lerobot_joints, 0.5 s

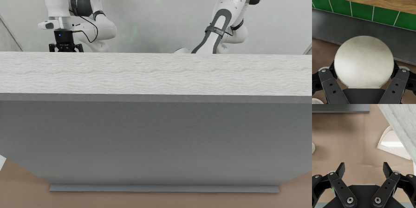R joints 9 -59 -16 -158 -16 128 6, 374 -447 273, 47 0 -88, 0 -100 0, 87. L joints -12 7 -23 -124 83 142 -113, 611 152 143, 76 23 -61, 29 -96 1, 78. Camera 1055 -30 879, -60 0 -80, -1 100 1
{"right_j1.pos": 9.4, "right_j2.pos": -59.5, "right_j3.pos": -16.0, "right_j4.pos": -158.4, "right_j5.pos": -16.0, "right_j6.pos": 127.8, "right_j7.pos": 6.2, "right_grip.pos": 99, "left_j1.pos": -12.4, "left_j2.pos": 6.8, "left_j3.pos": -22.7, "left_j4.pos": -124.2, "left_j5.pos": 83.0, "left_j6.pos": 141.9, "left_j7.pos": -113.2, "left_grip.pos": 89}

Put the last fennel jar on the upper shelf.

{"right_j1.pos": 9.4, "right_j2.pos": -59.5, "right_j3.pos": -16.0, "right_j4.pos": -158.4, "right_j5.pos": -16.0, "right_j6.pos": 127.8, "right_j7.pos": 6.2, "right_grip.pos": 100, "left_j1.pos": -9.4, "left_j2.pos": -5.2, "left_j3.pos": -20.1, "left_j4.pos": -118.5, "left_j5.pos": 58.4, "left_j6.pos": 144.2, "left_j7.pos": -81.7, "left_grip.pos": 42}
